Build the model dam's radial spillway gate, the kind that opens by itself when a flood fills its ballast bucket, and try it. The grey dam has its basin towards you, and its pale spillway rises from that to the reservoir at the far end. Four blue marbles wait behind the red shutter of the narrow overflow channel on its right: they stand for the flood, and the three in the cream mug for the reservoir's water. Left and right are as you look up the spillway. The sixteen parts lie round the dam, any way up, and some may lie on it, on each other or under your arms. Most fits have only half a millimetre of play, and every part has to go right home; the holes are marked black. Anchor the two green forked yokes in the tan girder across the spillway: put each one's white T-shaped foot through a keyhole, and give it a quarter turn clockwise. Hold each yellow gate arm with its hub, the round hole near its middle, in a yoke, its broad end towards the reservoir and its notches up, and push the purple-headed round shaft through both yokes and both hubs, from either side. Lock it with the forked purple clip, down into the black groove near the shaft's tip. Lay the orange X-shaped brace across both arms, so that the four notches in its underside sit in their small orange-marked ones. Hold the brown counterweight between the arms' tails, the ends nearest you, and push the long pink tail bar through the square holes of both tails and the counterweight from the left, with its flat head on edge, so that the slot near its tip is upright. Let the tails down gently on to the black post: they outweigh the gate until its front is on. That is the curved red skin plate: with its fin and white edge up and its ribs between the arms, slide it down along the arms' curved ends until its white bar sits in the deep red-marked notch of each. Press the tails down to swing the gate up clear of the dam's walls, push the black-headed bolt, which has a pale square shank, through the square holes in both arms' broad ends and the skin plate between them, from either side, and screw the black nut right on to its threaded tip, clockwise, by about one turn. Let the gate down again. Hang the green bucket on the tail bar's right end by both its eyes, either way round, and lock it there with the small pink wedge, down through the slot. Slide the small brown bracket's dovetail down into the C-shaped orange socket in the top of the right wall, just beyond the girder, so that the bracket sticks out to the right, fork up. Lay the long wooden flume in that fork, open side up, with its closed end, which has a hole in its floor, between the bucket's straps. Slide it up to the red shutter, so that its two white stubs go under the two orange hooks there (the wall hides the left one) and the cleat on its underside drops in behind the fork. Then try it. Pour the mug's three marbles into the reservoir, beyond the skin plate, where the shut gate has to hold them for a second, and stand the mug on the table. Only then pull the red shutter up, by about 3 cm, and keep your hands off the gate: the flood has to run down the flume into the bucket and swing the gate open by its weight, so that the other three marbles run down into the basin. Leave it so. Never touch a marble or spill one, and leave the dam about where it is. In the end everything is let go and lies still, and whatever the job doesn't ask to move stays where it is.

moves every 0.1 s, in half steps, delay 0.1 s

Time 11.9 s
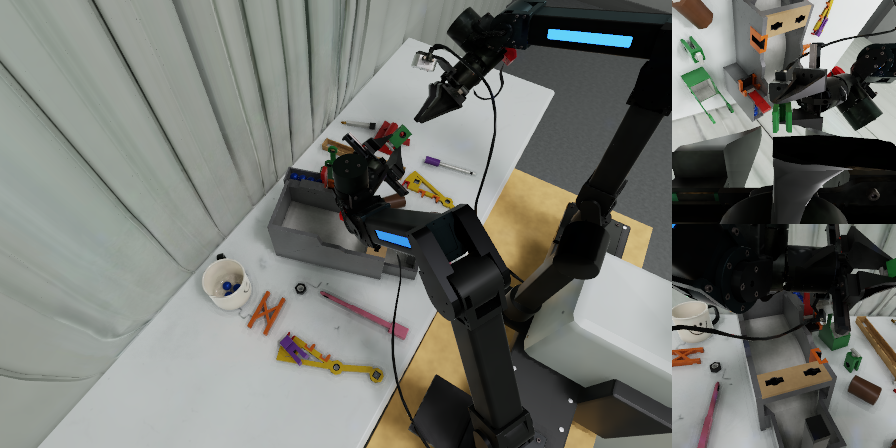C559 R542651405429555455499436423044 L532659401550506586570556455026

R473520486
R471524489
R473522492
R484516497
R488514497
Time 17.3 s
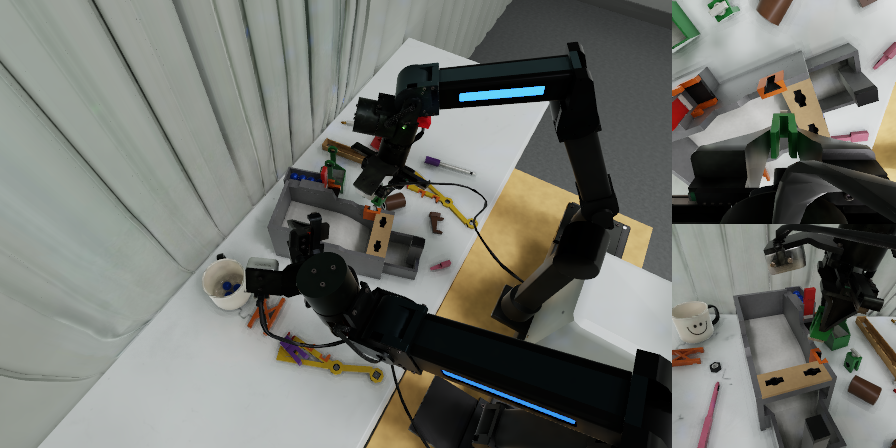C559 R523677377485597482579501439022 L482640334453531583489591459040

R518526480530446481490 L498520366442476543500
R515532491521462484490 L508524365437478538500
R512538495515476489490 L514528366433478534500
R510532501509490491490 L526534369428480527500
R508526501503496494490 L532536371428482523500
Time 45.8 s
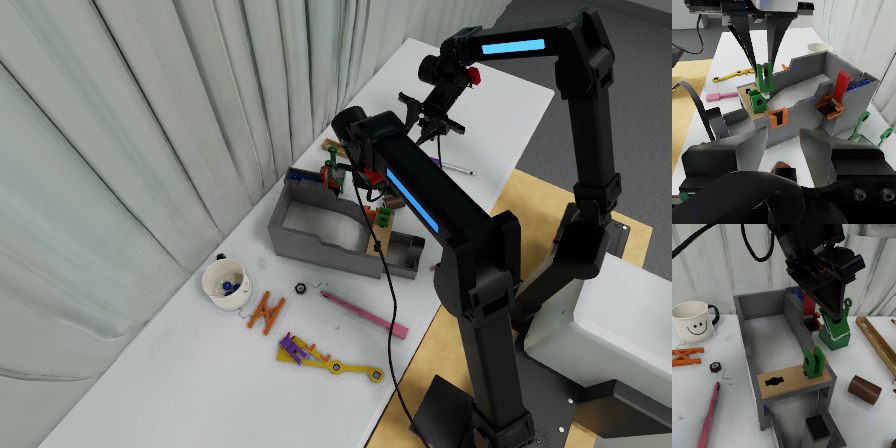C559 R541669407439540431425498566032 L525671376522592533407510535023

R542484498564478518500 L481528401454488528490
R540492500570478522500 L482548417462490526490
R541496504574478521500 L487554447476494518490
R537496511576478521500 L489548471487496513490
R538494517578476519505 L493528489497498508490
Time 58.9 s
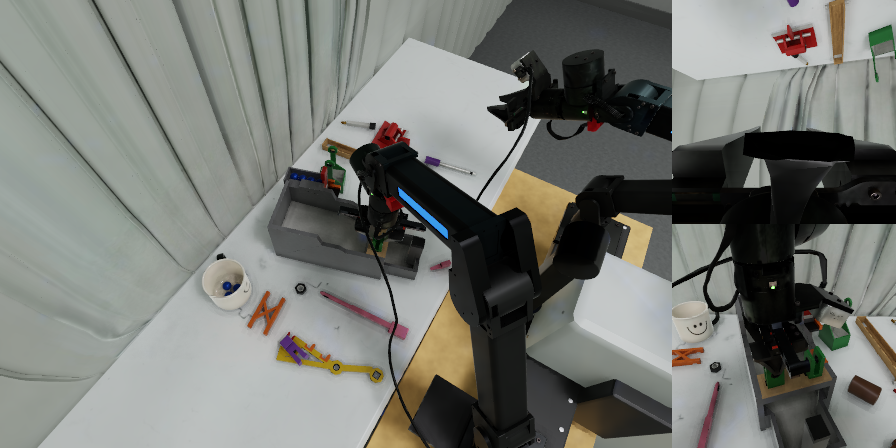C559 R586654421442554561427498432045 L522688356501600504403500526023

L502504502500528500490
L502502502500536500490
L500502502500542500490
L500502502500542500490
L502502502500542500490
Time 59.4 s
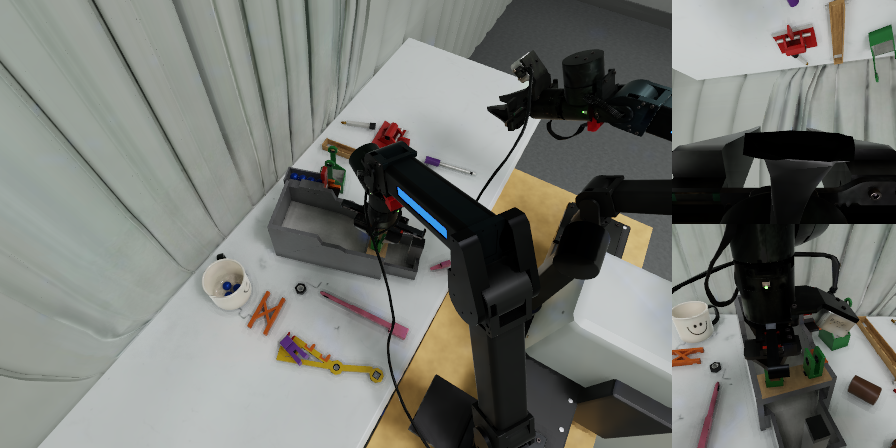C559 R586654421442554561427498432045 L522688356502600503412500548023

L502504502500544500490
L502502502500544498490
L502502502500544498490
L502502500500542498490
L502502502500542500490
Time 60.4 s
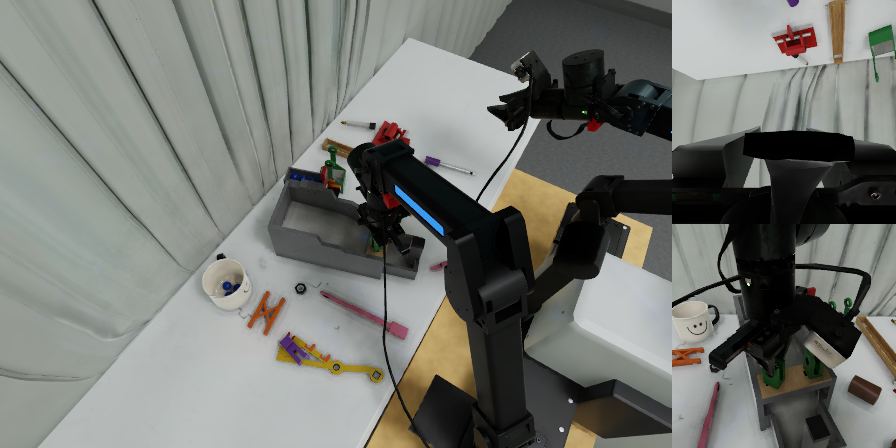C559 R586654421442554561427498432045 L522688356503600501457500590023

L500502502500542500490
L500502500500542500490
L500502500500544500490
L502502502500544500490
L502502502500544500490
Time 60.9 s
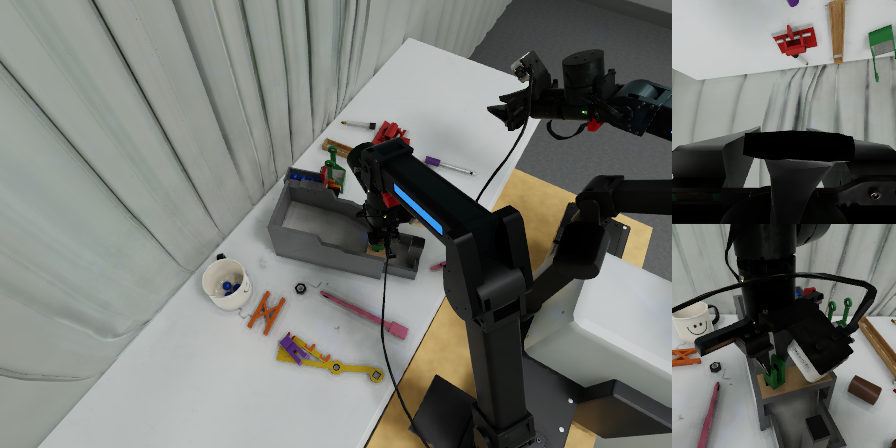C559 R586654421442554561427498432045 L522688356504600500492500600023

L500502500500544500490
L500502500500544500490
L500502500500538500490
L500502500500530500490
L500502500500518500490
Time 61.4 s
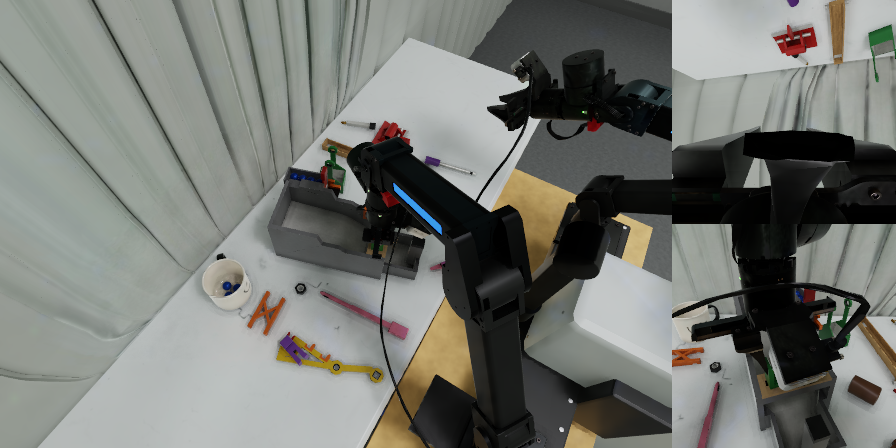C559 R586654421442554561427498432045 L522688356504600499521500598023

L500502500500510500490
hold
hold
hold
L500502500500502500514
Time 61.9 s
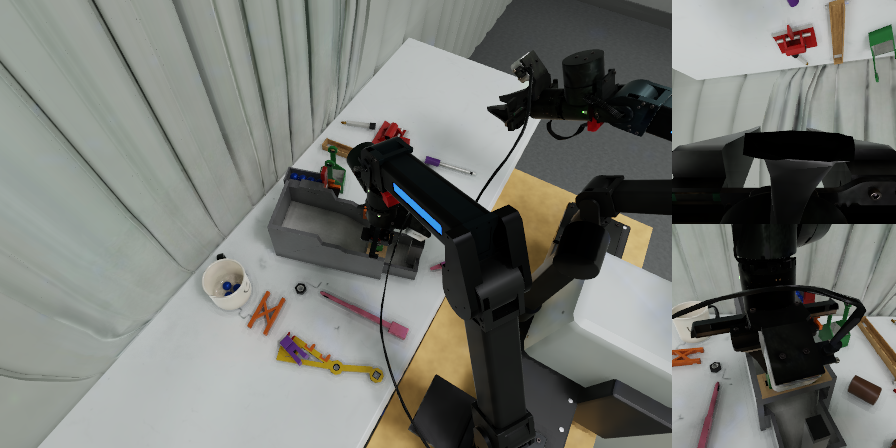C559 R586654421442554561427498432045 L522688356504600499527500596023

L500502500500500500510
L500502500498500500507
L502502496
L501500494
L501498494
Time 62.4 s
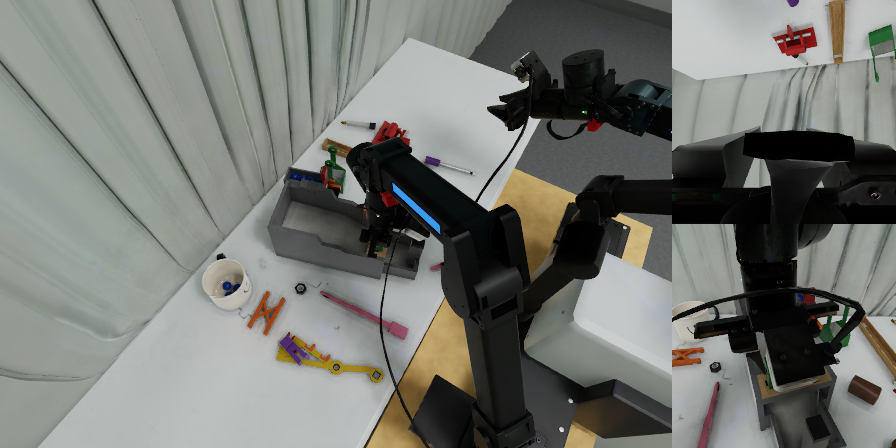C559 R586654421442554561427498432045 L522689357504600500527499596032

L502498496
L502498496
L501496494
L501494494
L501478494
L499464494
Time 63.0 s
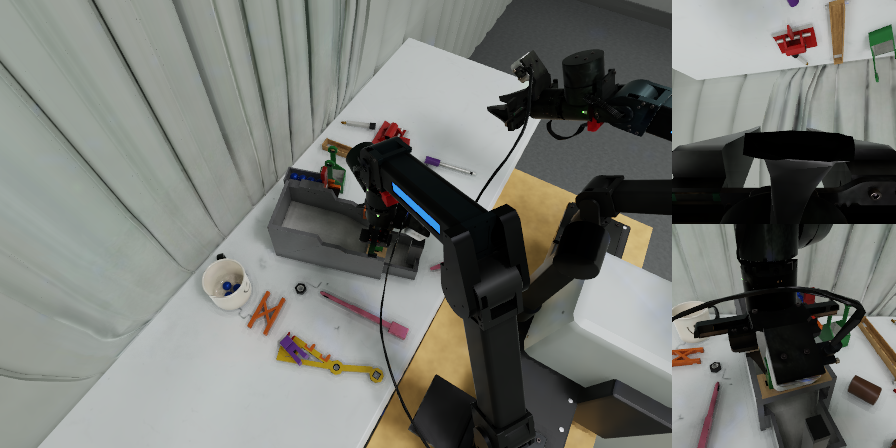C559 R586654421442554561427498432045 L522689357504600500527499596032

L489460489496486498500
L480462484496474498500
L461484473494450499500
L447506467490432499500
L438520461490420499500
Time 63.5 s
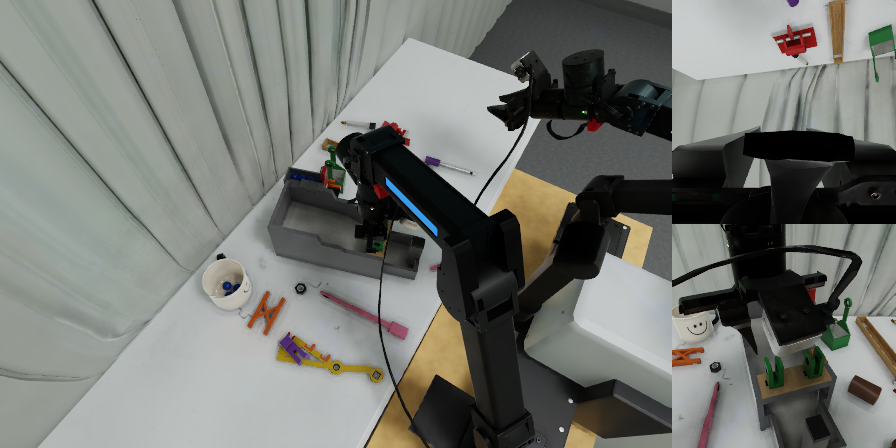C559 R586654421442554561427498432045 L516682355504600499507500600032

L436526458490414501500
L436526456490412501504
L436530454490412501505
L439530451488410501500
L439528451490410503500
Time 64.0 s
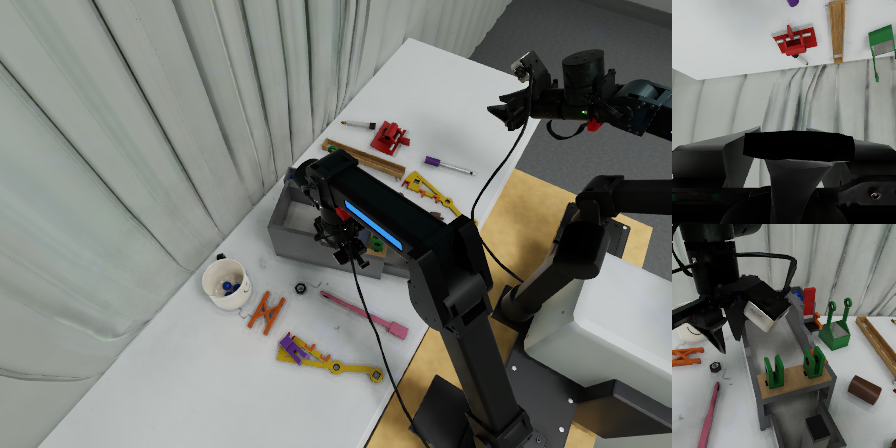C559 R586654421442554561427498432045 L502688347505600496449506586035

L443526451490412503500
L443526449490412505500
L445528445488412503500
L447528443490412505500
L448526440490410505506
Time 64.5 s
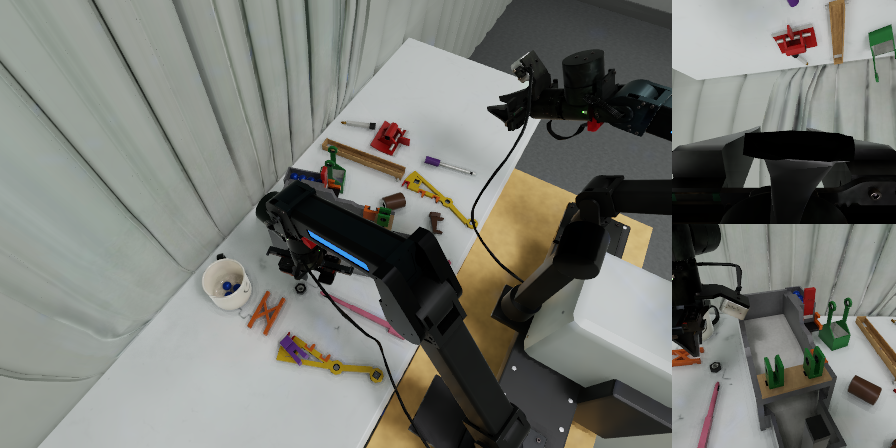C559 R586654421442554561427498432045 L486695333508599492404510526036

L450526440488410505506
L454528436488412503500
L456526436488412505500
L458524440489418507500
L462524441488422505500
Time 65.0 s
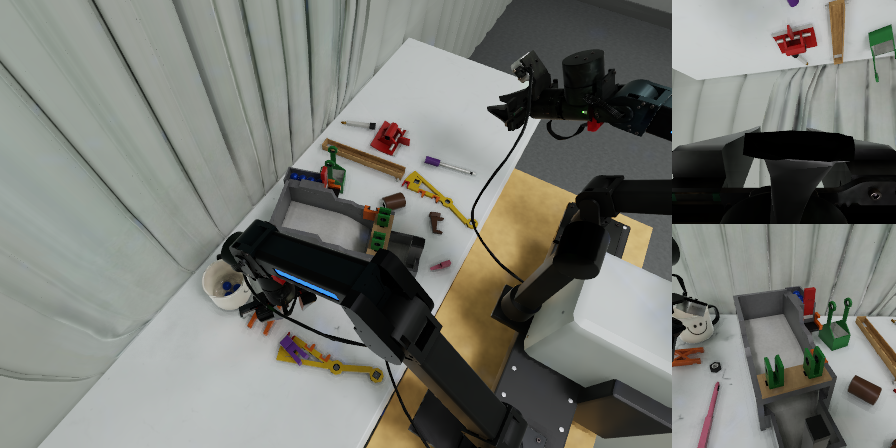C559 R586654421442554561427498432045 L475702318511599490410506458042

L476518456490442505500
L483510469492460505500
L491502487496480502500
L497500494496492500500
hold
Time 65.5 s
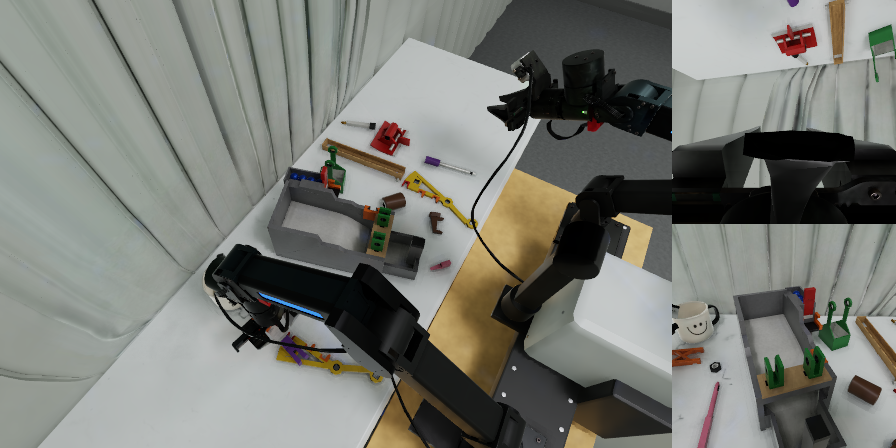C559 R586654421442554561427498432045 L471705311512599489429501430042

L500498496
L500498496
L500498496
hold
hold
L500498496
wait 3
L502508496
L502518496
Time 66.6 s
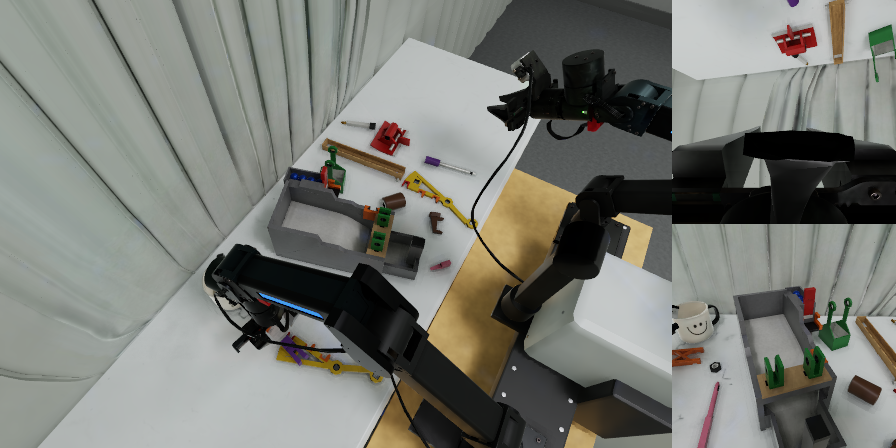C559 R586654421442554561427498432045 L471706311513599489430501429042

L504530496
L504536496
L504534496
L500522496
L500516496
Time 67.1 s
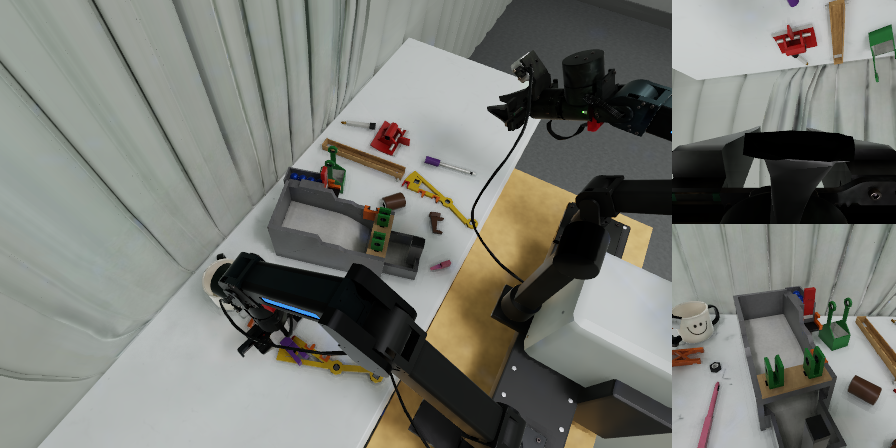C559 R586654421442554561427498432045 L472712310513599489430501429042

L502516496
L502518496
L502518496
L502516496
L500514496
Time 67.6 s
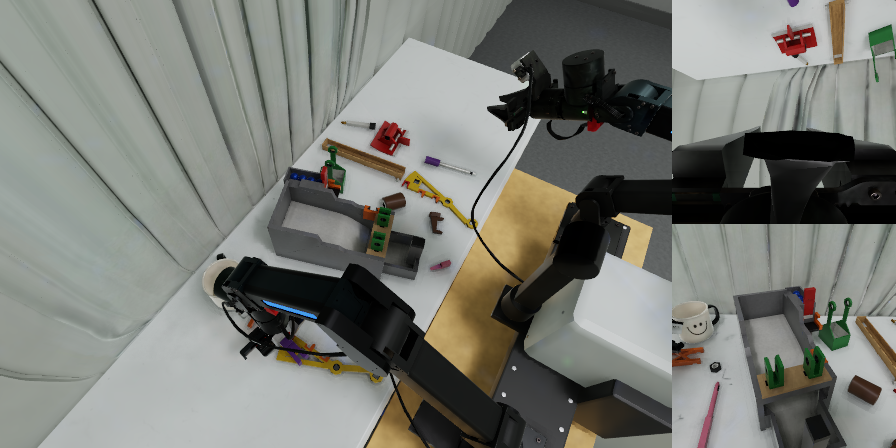C559 R586654421442554561427498432045 L473715310513599489430501429042

L500514496
L502510496
L502506496
L500504496500498500460
L500502496500498500460
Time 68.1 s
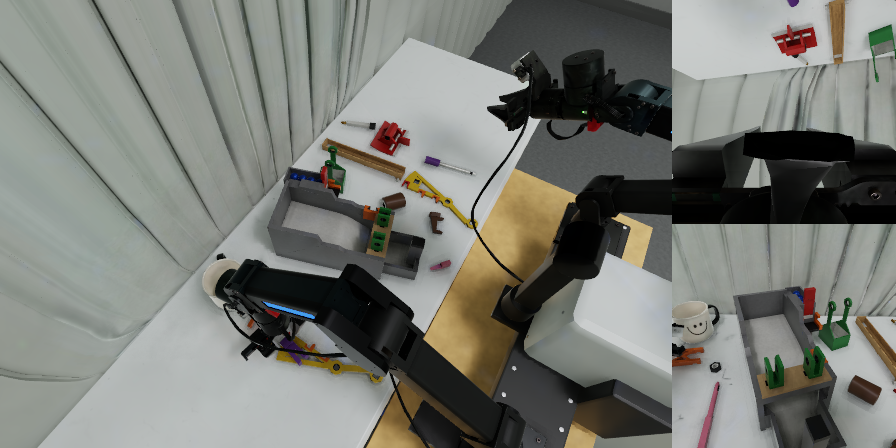C559 R586654421442554561427498432045 L473717310513599489430501429034

L502502496500498500474
L502502496500500500477
L502502496500500500477
L502502496500500500477
L502504496
L502504496
L502502496
L502502496
L502502496
L502502496
L502504496
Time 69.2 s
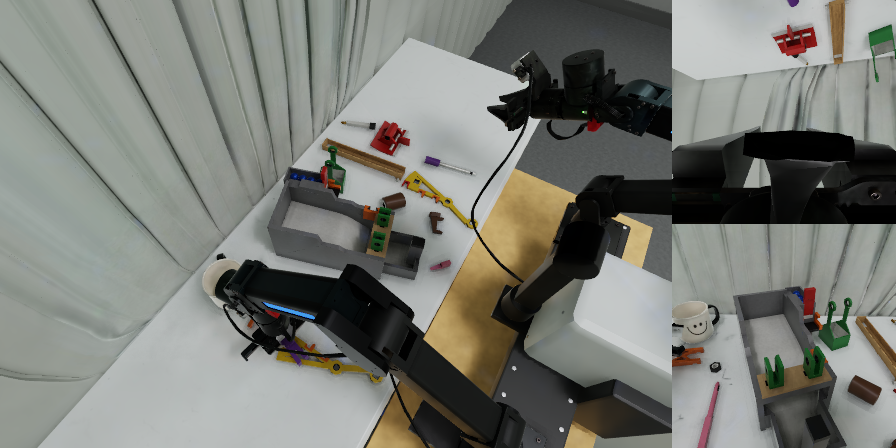C559 R586654421442554561427498432045 L473717309512599489430501429024

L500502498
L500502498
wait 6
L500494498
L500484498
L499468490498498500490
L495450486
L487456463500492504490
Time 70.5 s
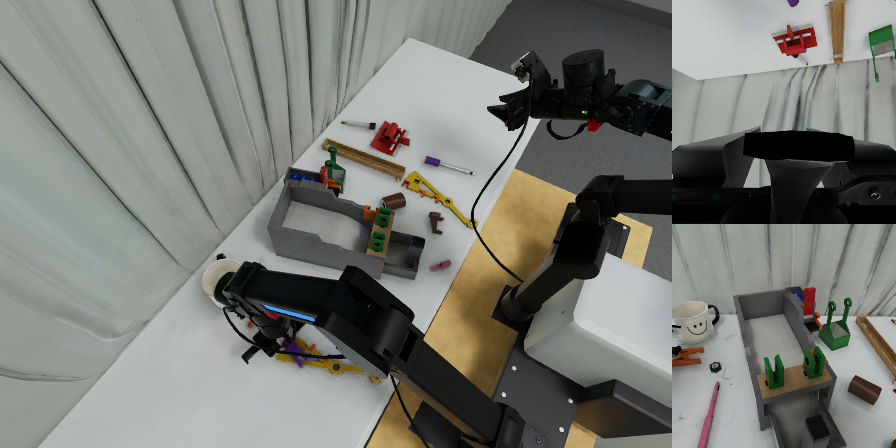C559 R586654421442554561427498432045 L473715307514598488431501428024

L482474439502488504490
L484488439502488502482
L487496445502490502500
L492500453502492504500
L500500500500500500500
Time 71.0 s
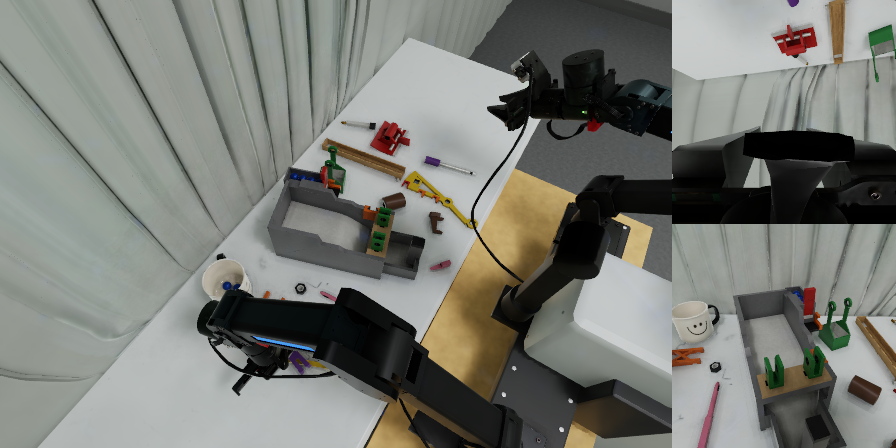C559 R586654421442554561427498432045 L471712294515598490438501421000

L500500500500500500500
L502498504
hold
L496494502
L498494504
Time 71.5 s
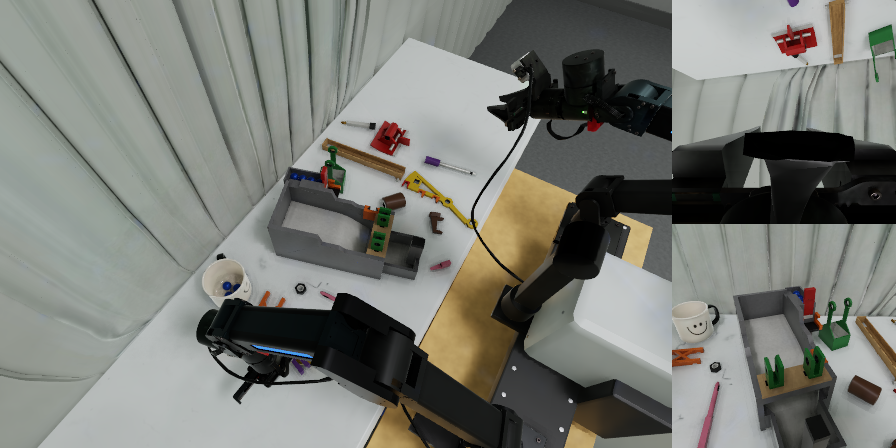C559 R586654421442554561427498432045 L471713292515598490439501421000

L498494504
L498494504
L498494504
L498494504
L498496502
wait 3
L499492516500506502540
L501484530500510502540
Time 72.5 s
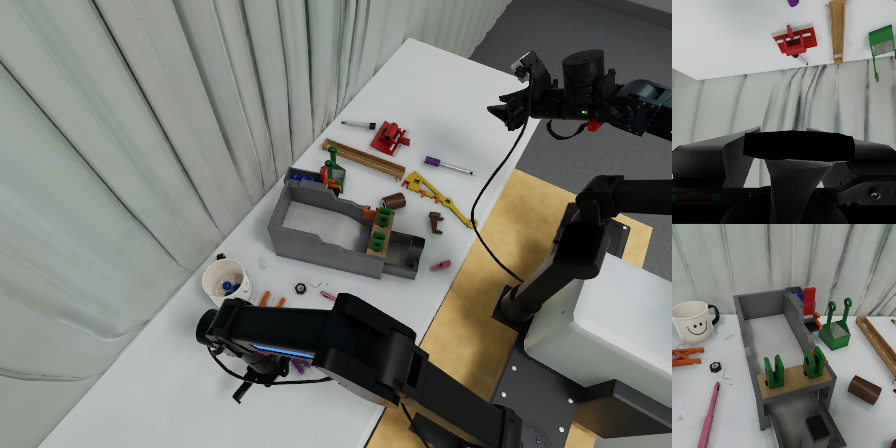C559 R586654421442554561427498432045 L471712292515598490439501421006

L504478542500516502532
L506476540500516502512
L505478532500514500500
L502482524500512500500
L502486518500508500500
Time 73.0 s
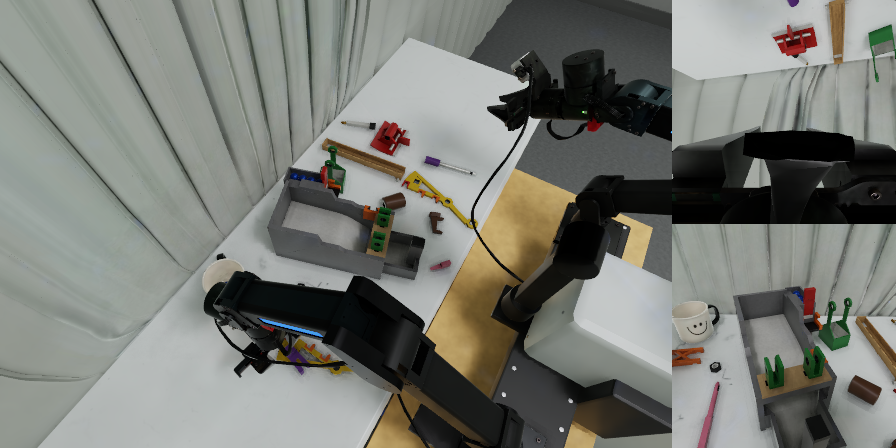C559 R586654421442554561427498432045 L472709301513599489431501428043

L501492510
L501492508498504500500
L501492512498506500500
L503492514500506500500
L503492514500506500500
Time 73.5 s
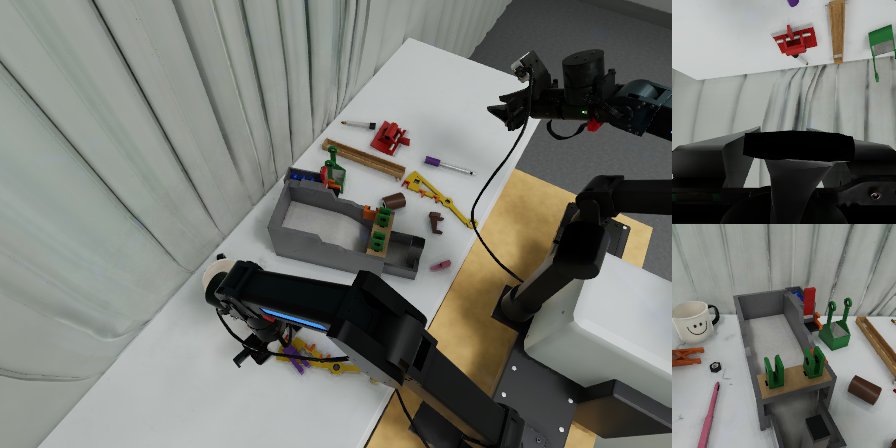C559 R586654421442554561427498432045 L473706304512599489428501431043

L503492512500506500500
L501492510
L498494504
L498496502
hold
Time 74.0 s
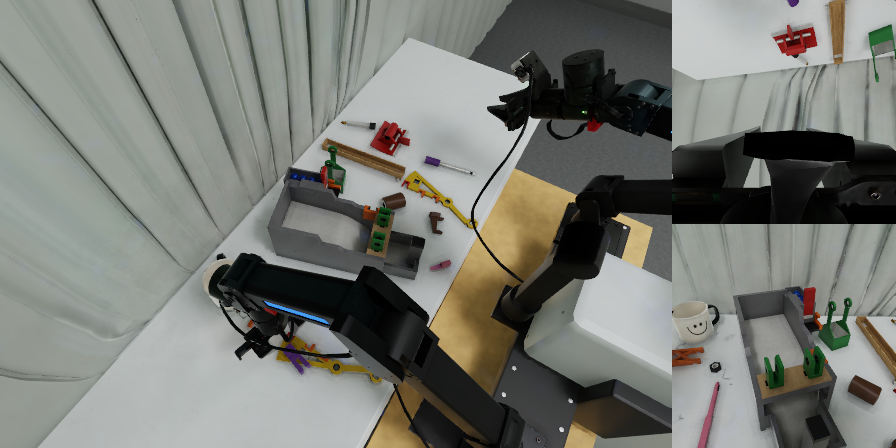C559 R586654421442554561427498432045 L473705306511599488426501433043

hold
L500508498
L500516498
L502530496
L503536494498502500500
L503538494
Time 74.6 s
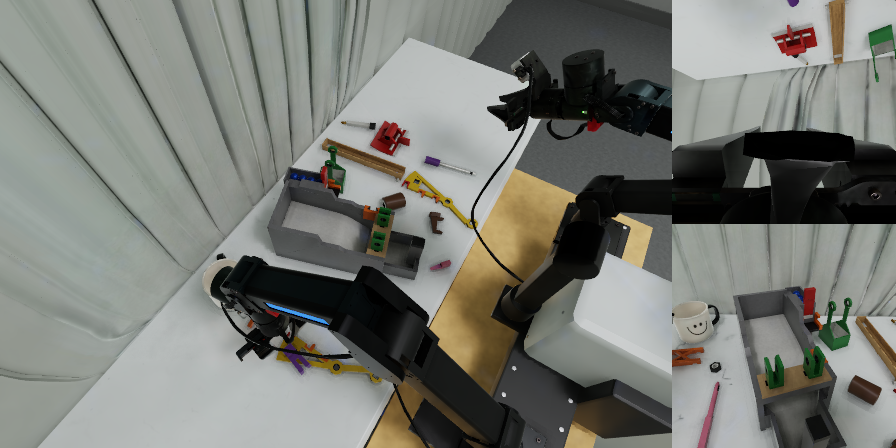C559 R586654421442554561427498432045 L473708306511599489426500433043

L502526496
L502522498
L502522496
L504524496
L504524496
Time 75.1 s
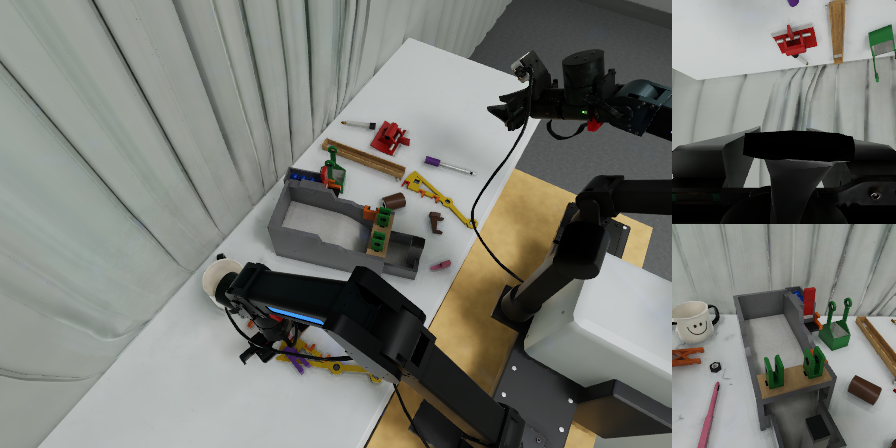C559 R586654421442554561427498432045 L474713306510599488425500434043

L502520496
L502518496
L502518496
L504516496
L502512496
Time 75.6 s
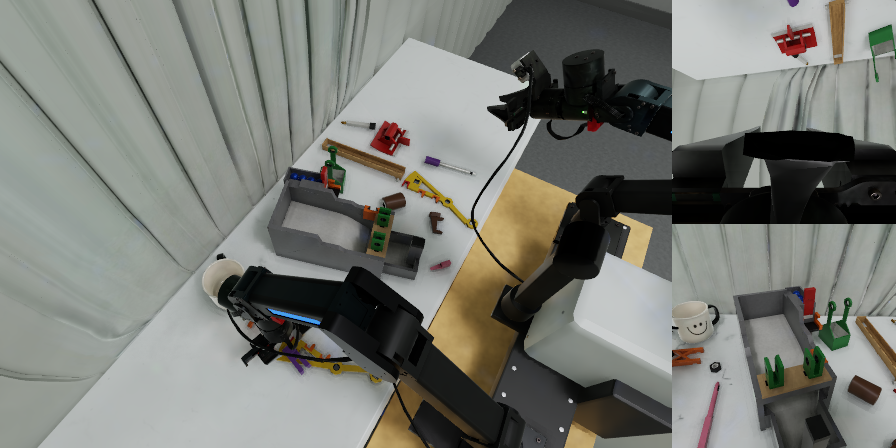C559 R586654421442554561427498432045 L474715305510599488425500434043

L502508496500500498460
L502508496500500498460
L502508496500500498472
L502508496498500498477
L502508496498500498477
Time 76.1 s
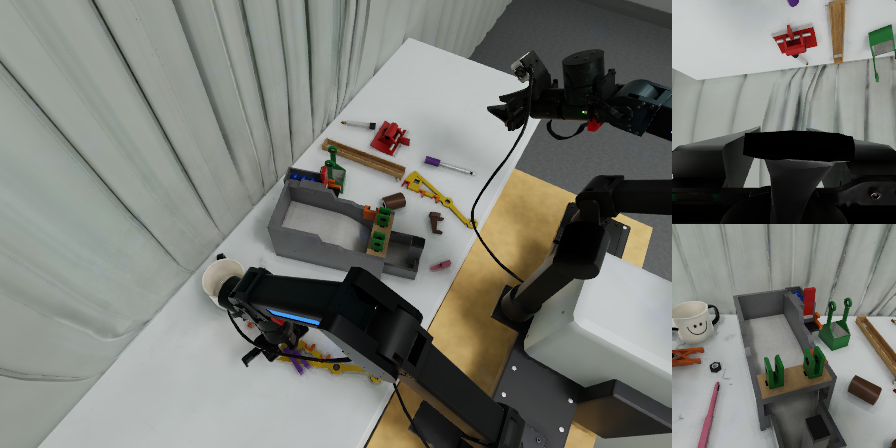C559 R586654421442554561427498432045 L474716305510599488425500434023

L502506496500500498477
L502506496
L502508498
L502508496
L502508496
L502508496
L502506496
L502508496
L502506498
L502506498
L502508496
L502506498
L502506498
L502506496
L502506496
L502506498
L502506498
L502506498
L502506498
L502506496
L502506496
L502506498
L502498498
L502490498
L499474492
L497458488500496500490
L487460465500488504490
L479470442503482506490
L483486451502484504490
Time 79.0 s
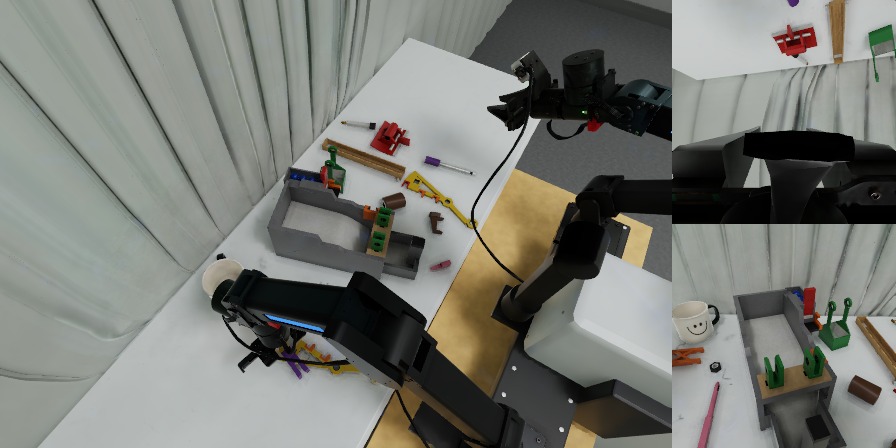C559 R586654421442554561427498432045 L474711302511599488427500432023

L488498457502484504490
L491502463502486504490
L490502459502486504490
L489500463503488506490
L490498475503490506490
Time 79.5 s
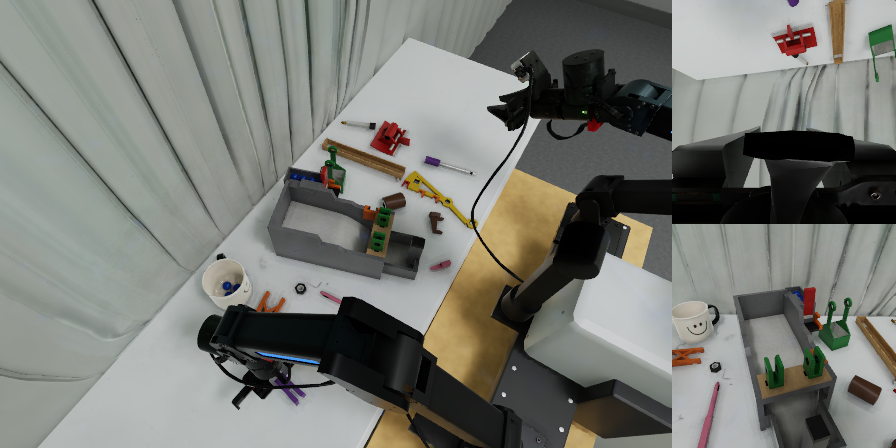C559 R586654421442554561427498432045 L471712289512599490436500423023

L492496483502492504490
L495496486502494504490
L497496488502494504490
L495496488502494504490
L495496488502494502490
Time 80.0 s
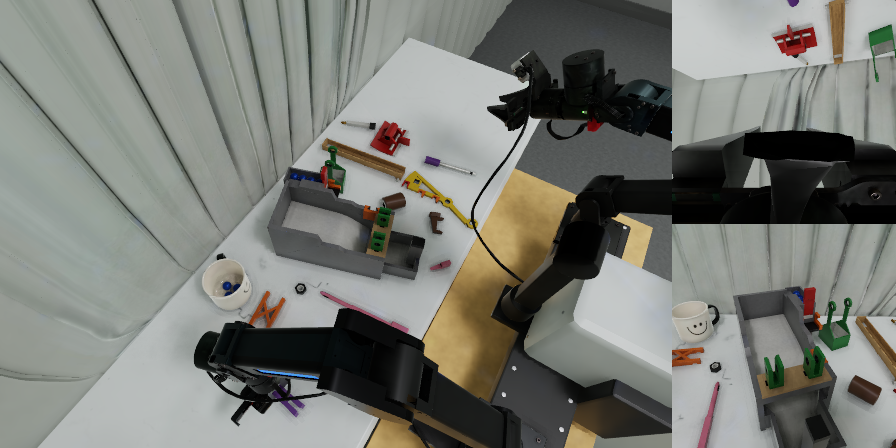C559 R586654421442554561427498432045 L470713284510599491441499420023

L495496488502494502490
L497496492502496502490
L498496498
L498494502
L498492504
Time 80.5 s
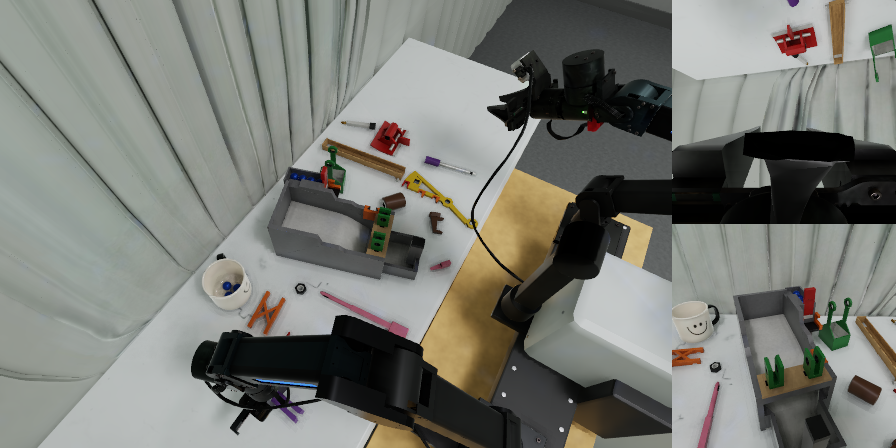C559 R586654421442554561427498432045 L470713281510599491443499418023

L498494504
L498494504
L498492504
L496492504
L498494504
L498494504
L498492504
L498492504
L498494504
L498494504
L498492504
L498494504
L498494504
L498492504
L498492504
L498494504
L498494504
L498494504
L498492504
L498492504
L498496502
L498496502
L498496502
L498502502502498502490
L498508502
L498508502
L500510502
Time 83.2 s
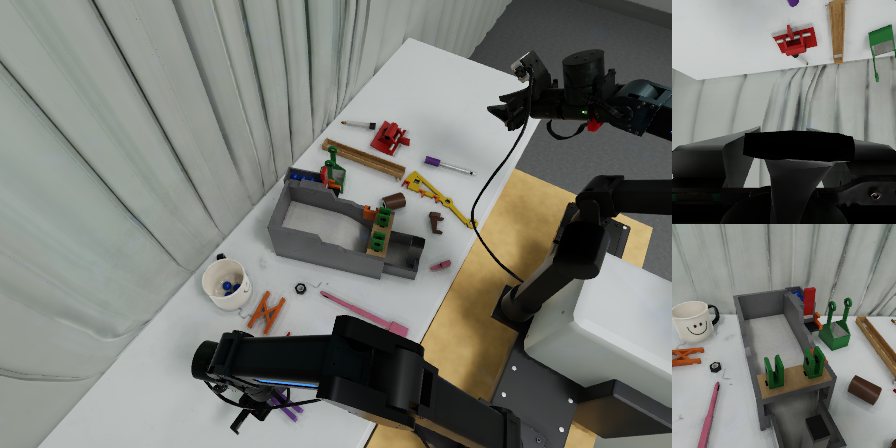C559 R586654421442554561427498432045 L469713281509599492443499418023

L500516502502498502490
L502518502
L500516502
L500512502
L500512502
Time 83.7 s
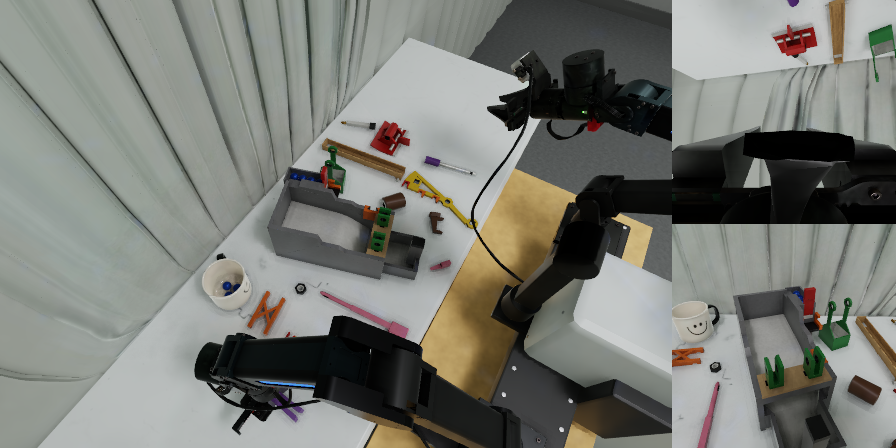C559 R586654421442554561427498432045 L469716281508599493443499418023

L500510502
L500506502
hold
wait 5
R489512509500496498500 L502502502502498500514
R480524518499492494500 L502502502502498500510
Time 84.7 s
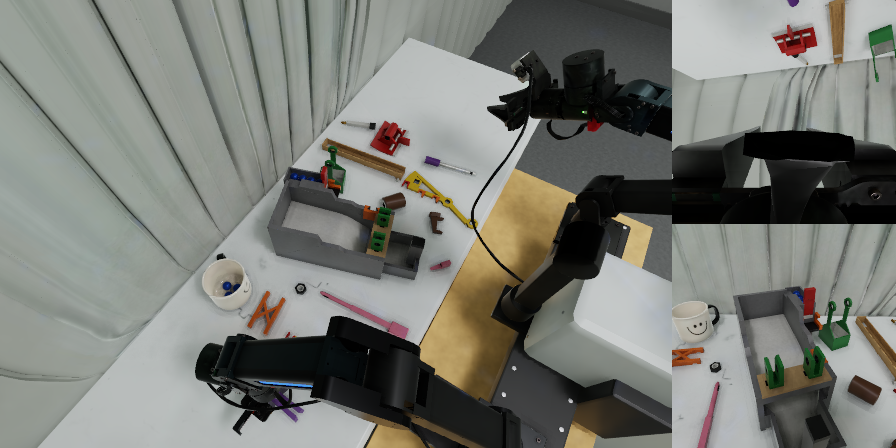C559 R586654421442554561427498432045 L469717281508599493444499417024

R463558534499482490500 L502502500500500500507
R452586545497474486500
R452612547497468486500 L500496498
R456620544499466490500 L500494498
R469630531499464494500 L498478498
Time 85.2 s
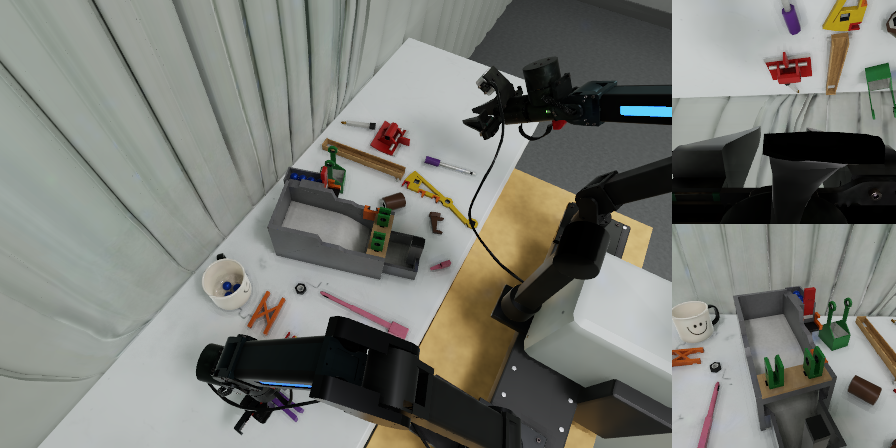C559 R578675430439564548438501421045 L470718282508600494445500417032

R480632522500464496500 L498462498
R492626505500464500495 L494428499501498510500
R501618492500466502495 L490400499504494520500
R503582484502474504500 L495374494507488533500
R503552484502482504500 L503364488512482543500
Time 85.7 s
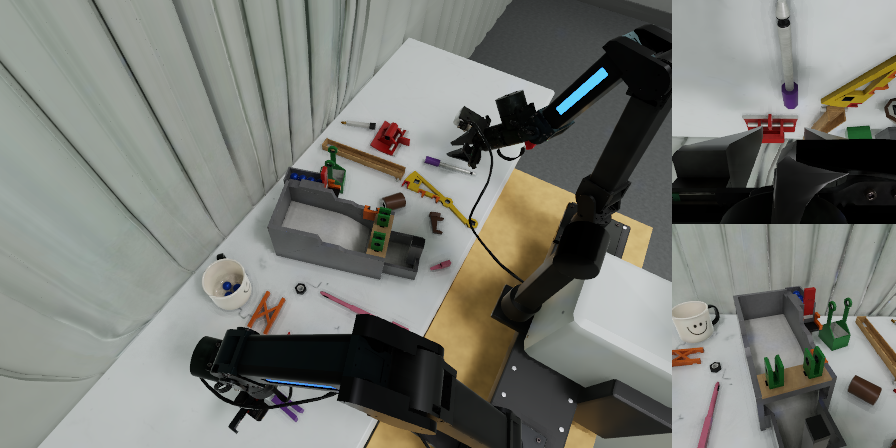C559 R576706433433568529459499409041 L469704282500600496447497415032

R499522490502490504500 L512358483517480553505
R501510490500494502500 L518358482520478560505
R499502490 L532368481520478562505
R501504490 L538374480522478564500
R501506490 L546388478524478564500
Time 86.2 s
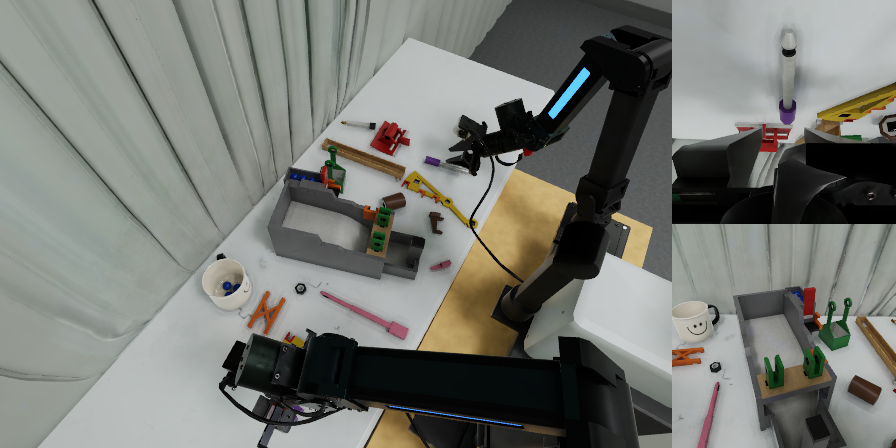C559 R576710433430566527464501407041 L476673278458590507464490407038

R501506488 L550398475526480564500
R501506488 L548416478526482560505
R501506488 L547428482525484558505
R501506488 L531448487518488545500
R501506490 L517460490513492531500
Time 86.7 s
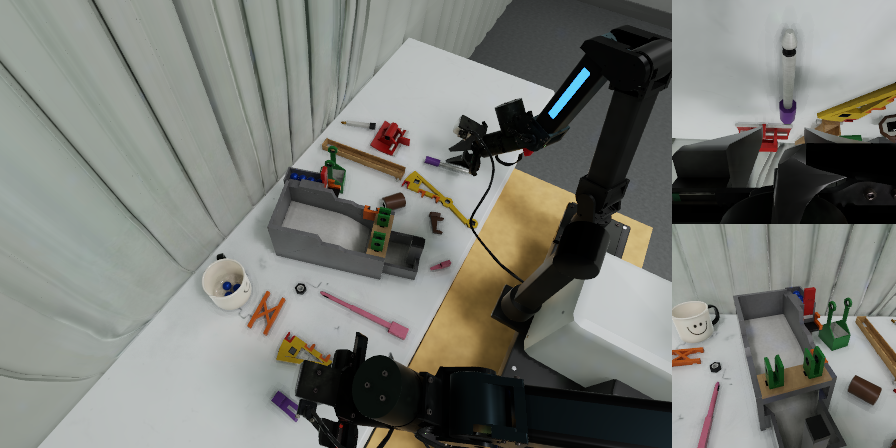C559 R576710433430566527464501407041 L489656274424563513480497402043

R501506492 L505474493506496518500
R501504494 L499482494503498512500
R501504494 L498486496501498508500
R502504496 L498484496499498508500
R502502496 L498484496499498508500
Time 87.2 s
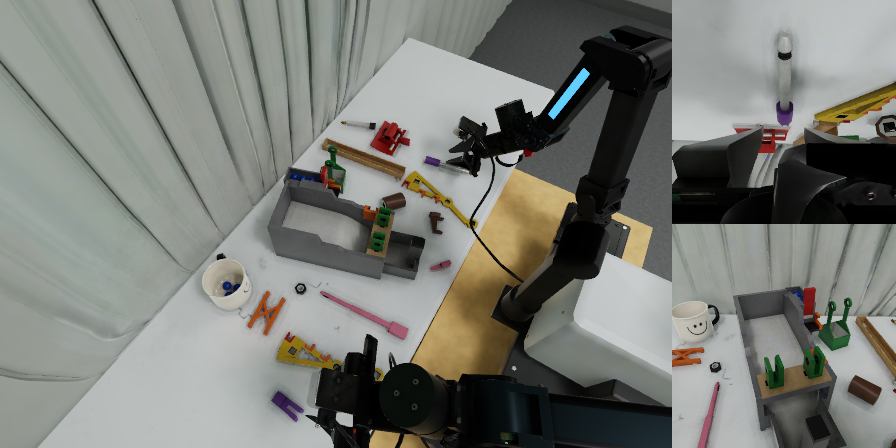C559 R576710432430566526465500406041 L491653273417554514483500401043

R502502496 L498484496499498506500
R502502496 L498484496499498506500
R502502496 L498484496499498506500
R502502496 L498482496499498508500
R502502496 L498484496499498508500
L498482496499498508500
L498484496499498506500
L498484496499498506500
L498484496499498506500
L498482496499498508500
L498482496499498508500
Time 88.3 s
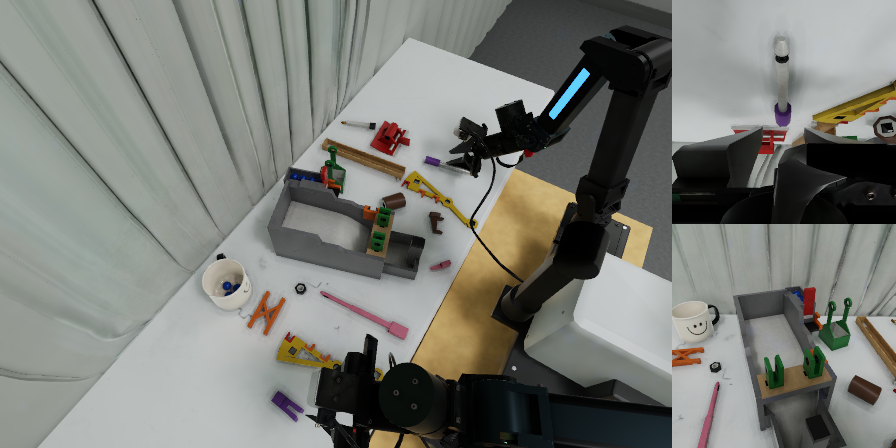C559 R576711431430566526465499406041 L491653273417554514483500401043

L498486496501498506500
L498488496
L498488498
L498488498
L498488498
L498488498
L498488498
L498488498
L498488498
R492506503 L498488498
R486512505 L498490498
R477520510 L498494498
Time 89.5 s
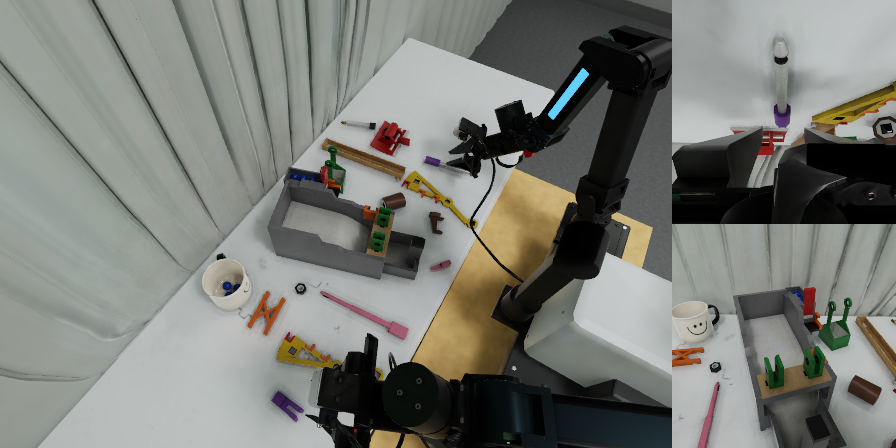C559 R576711431430566525465499406041 L491652273416552514483500401043

R475522514 L498496498
R477518514 L500496498
R485510513
R487510511
R489512509
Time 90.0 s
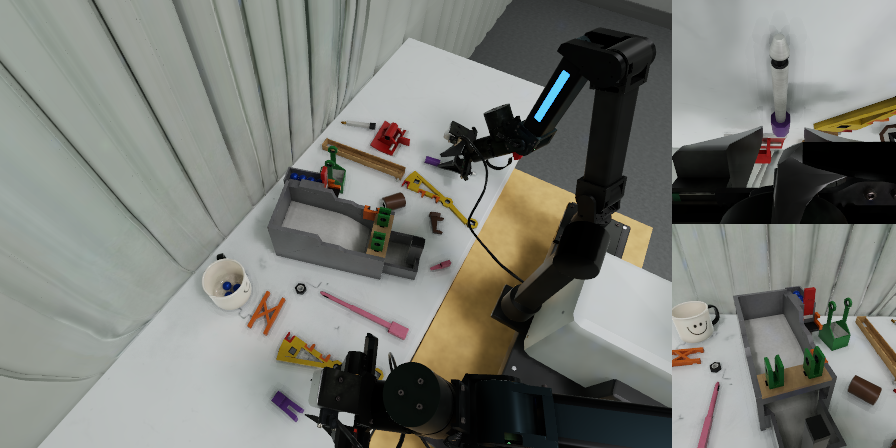C559 R571715433429566524466499406041 L491652273416552514483500401043

R489512507
R489510509
R491508509
R491508509
R491508507
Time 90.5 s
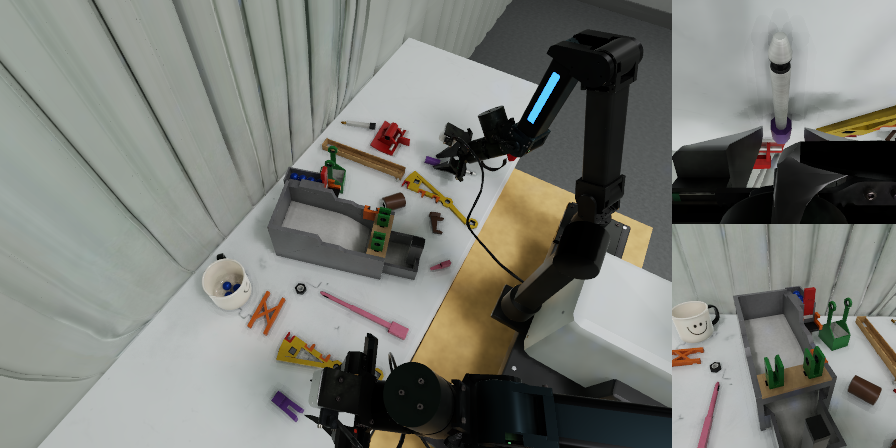C559 R569718433429566525466499406041 L491651273415551514484500401043

R495506507
R498502504
R498502504500502500460
R498502504500502500460
R500502504500504500476
